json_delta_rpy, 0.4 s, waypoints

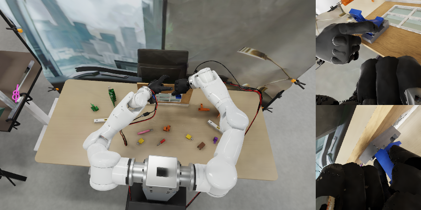R 574 -87 228, 18 -5 -98, -9 -100 4, 20, tips -20 -136 203, -16 -161 196, -21 -125 110, -6 -125 109, 8 -117 98. L 536 -16 318, 5 -95 -29, 95 14 -29, 94, tips -72 79 200, -53 216 201, -19 123 108, -9 124 93, 8 116 92. Camera -135 20 1262, 50 2 -86, 7 -100 2

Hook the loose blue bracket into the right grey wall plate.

{"right": {"position": {"x": 0.6, "y": -0.1, "z": 4.1}, "rotation": {"roll": -0.3, "pitch": -2.2, "yaw": 0.1}, "grip": 0.00, "thumb": {"thumb_x": -0.1, "thumb_y": 0.1, "thumb_z": 0.1}, "index": {"index_x": -0.1, "index_y": -0.1, "index_z": 0.1}}, "left": {"position": {"x": 0.1, "y": 0.0, "z": 0.3}, "rotation": {"roll": -0.1, "pitch": 0.0, "yaw": 0.0}}}
